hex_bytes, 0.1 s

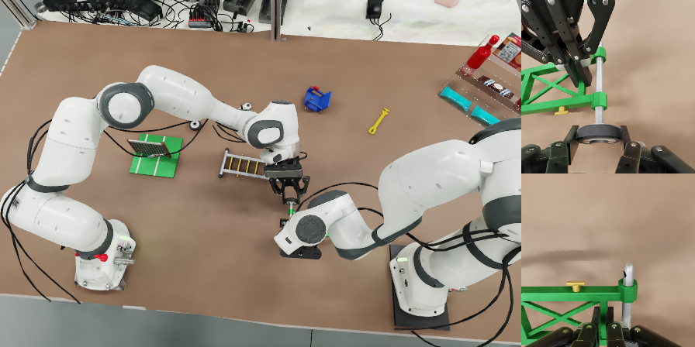R 134 1101 284, 2 95 30, -100 0 8, 9. L 116 1109 367, 12 73 -67, -96 25 10, 48. Camera 1162, 1 92 39, 100 -1 0

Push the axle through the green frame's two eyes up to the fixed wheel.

800800800800800800FF181A7FD816800800800EB2
